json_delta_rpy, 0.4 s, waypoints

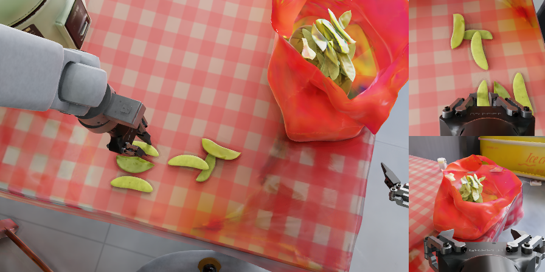R 300 -338 177, 79 22 -58, 26 -96 -1, 102. L 353 131 17, -11 -29 -95, -93 37 -1, 22. Camera 96 14 1021, 27 0 -96, 0 -100 0

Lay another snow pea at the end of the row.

{"left": {"position": {"x": 0.0, "y": 0.0, "z": -4.0}, "rotation": {"roll": 0.0, "pitch": 0.1, "yaw": -0.1}, "grip": 0.27}}
